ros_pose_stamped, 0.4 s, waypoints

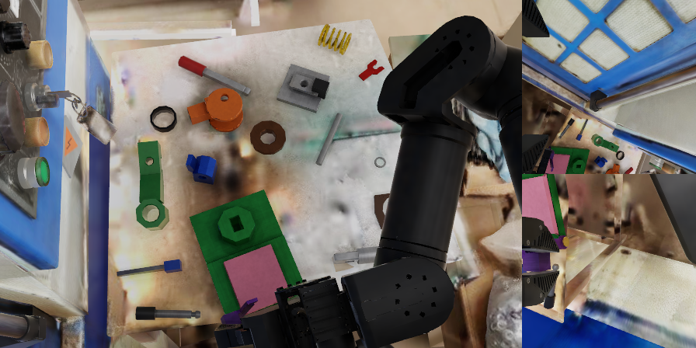R 288 -31 94, 37 21 -90, 36 86 35, 23. L 265 234 528, 54 -9 -84, -16 -99 0, 108. Camera 169 35 1039, 26 -26 -93, -71 -71 0
right_pose: {position: {x: 0.2877, y: -0.0313, z: 0.0943}, orientation: {x: 0.215, y: 0.951, z: 0.149, w: 0.163}}
right_gripper: {position: 0.0230}
left_pose: {position: {x: 0.2653, y: 0.2339, z: 0.5277}, orientation: {x: 0.956, y: -0.077, z: 0.282, w: 0.024}}
left_gripper: {position: 0.1078}

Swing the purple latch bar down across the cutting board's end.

right_pose: {position: {x: 0.2810, y: -0.0457, z: 0.0930}, orientation: {x: 0.223, y: 0.933, z: 0.221, w: 0.176}}
right_gripper: {position: 0.0000}
